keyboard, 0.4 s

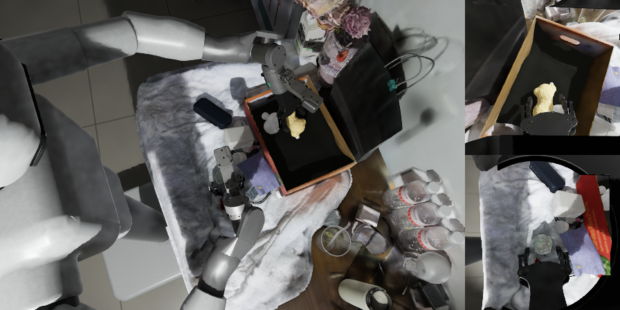R -22 911 198, -15 85 50, 95 -1 30, 72. L 194 885 389, 41 84 -36, -67 0 -74, 71. Camera 969, 0 96 30, 100 0 0

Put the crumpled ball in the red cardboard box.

R> a2 f18 w11 x40
